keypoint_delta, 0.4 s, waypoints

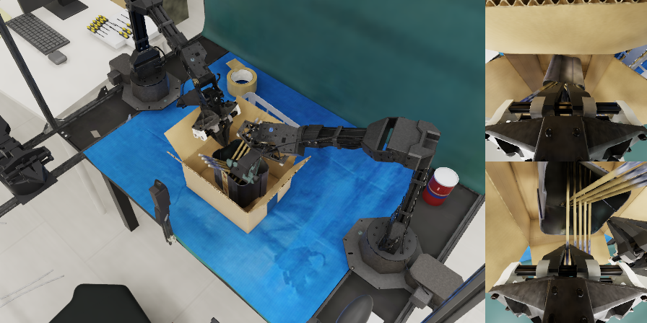R 56 915 761, 0 86 51, -82 -29 49, 4. L -57 931 793, 21 94 -25, 65 5 75, 0. Camera 1074, 0 79 61, 100 0 0

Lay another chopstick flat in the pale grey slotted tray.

R591372561471514466487514470 L501504500496502504496502504
